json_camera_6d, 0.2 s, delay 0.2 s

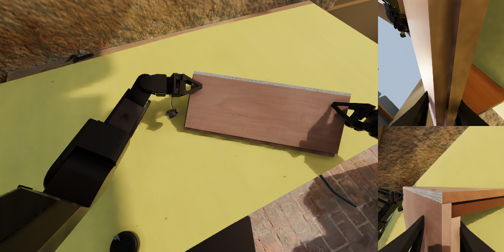R 462 -61 529, -67 -54 51, 58 6 81, 39. L 28 -134 573, 96 -3 27, -27 -10 96, 31. Base. Camera 519, 0 -50 -87
{"right": {"position": [0.462, -0.061, 0.529], "rotation": [0.467, -0.841, -0.272, 0.577, 0.058, 0.814], "gripper": 0.039}, "left": {"position": [0.028, -0.134, 0.573], "rotation": [0.002, 0.995, 0.102, -0.268, -0.097, 0.959], "gripper": 0.031}, "base": [0.000, 0.000, 0.000]}

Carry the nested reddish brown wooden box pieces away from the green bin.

{"right": {"position": [0.463, -0.058, 0.539], "rotation": [0.461, -0.847, -0.266, 0.584, 0.064, 0.809], "gripper": 0.000}, "left": {"position": [0.037, -0.133, 0.581], "rotation": [-0.007, 0.996, 0.091, -0.273, -0.090, 0.958], "gripper": 0.000}, "base": [0.000, 0.000, 0.000]}
